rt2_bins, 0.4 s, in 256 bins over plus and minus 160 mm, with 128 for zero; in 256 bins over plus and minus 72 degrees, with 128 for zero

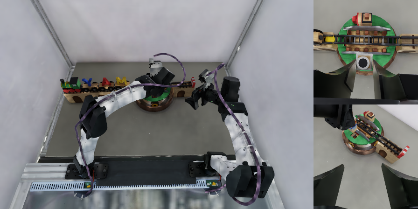R 295 -217 251, 66 67 -34, 71 -70 1, 84. L 400 -36 187, 82 5 -58, 6 -100 0, 32. Camera -184 -23 902, 54 -2 -84, -2 -100 2

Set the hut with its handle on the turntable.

0 128 128 128 128 128 128 1 127 128 122 127 128 127 202
